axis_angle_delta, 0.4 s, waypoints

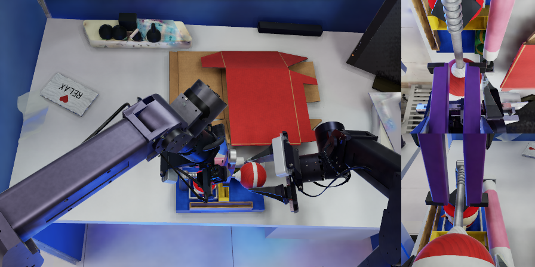R 272 -153 101, -3 94 -34, 100 2 -1, 60. L 271 -86 177, 1 -55 -83, 100 3 -1, 40. Camera 6 4 868, 43 -5 -90, -1 -100 5

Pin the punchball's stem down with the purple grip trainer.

right position: 0.0 0.0 0.0; rotation: 0.38 0.66 -0.65 0.1; gripper: 4.9
left position: -0.1 -0.2 0.8; rotation: -1.00 -0.01 0.01 1.4; gripper: 2.6
